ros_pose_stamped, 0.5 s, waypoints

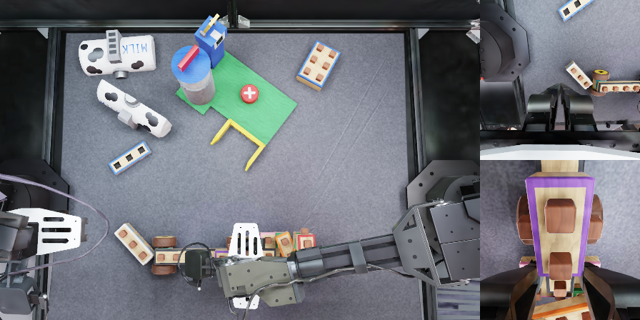R -106 -44 58, 1 -19 -98, 100 0 1, 31. L -34 292 195, -1 -3 -100, 1 -100 3, 0. Camera 2 -9 844, 12 0 -99, 0 -100 0
right_pose: {position: {x: -0.1064, y: -0.0439, z: 0.0575}, orientation: {x: 0.703, y: 0.705, z: -0.064, w: 0.072}}
right_gripper: {position: 0.0313}
left_pose: {position: {x: -0.0341, y: 0.2920, z: 0.1948}, orientation: {x: 1.000, y: 0.006, z: -0.003, w: 0.017}}
left_gripper: {position: 0.0000}

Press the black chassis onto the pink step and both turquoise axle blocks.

right_pose: {position: {x: -0.1053, y: -0.0457, z: 0.0562}, orientation: {x: 0.701, y: 0.707, z: -0.062, w: 0.073}}
right_gripper: {position: 0.0000}
left_pose: {position: {x: -0.0768, y: 0.2112, z: 0.1627}, orientation: {x: 0.876, y: -0.482, z: 0.002, w: -0.003}}
